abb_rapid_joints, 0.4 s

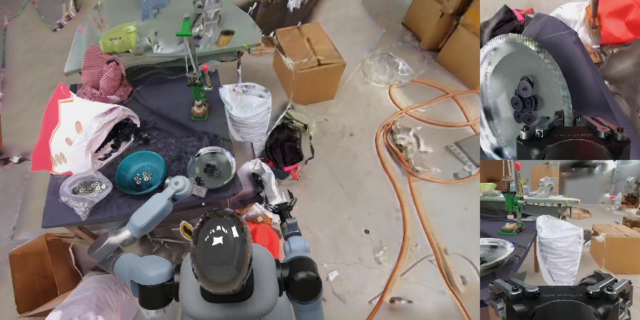R joints -97 79 35 128 9 -13 -5, 428 -215 136, 96 14 -24, 15 -99 3, 103. L joints 24 -45 20 -106 38 21 66, 521 138 39, 44 -20 -87, -79 37 -49, 13. Camera -143 -44 1360, 52 -1 -85, -5 -100 -2
T_ROB_R: MoveAbsJ [-97.0,78.7,34.7,128.5,9.1,-13.2,-5.0], vmax, fine, tool0;
T_ROB_R: g_MoveTo 103.4;
T_ROB_L: MoveAbsJ [23.5,-45.1,19.9,-105.6,37.7,21.2,65.7], vmax, fine, tool0;
T_ROB_L: g_MoveTo 12.5;

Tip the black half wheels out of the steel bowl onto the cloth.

T_ROB_L: MoveAbsJ [22.1,-45.6,19.3,-104.6,36.8,21.0,66.7], vmax, fine, tool0;
T_ROB_L: g_MoveTo 0.0;
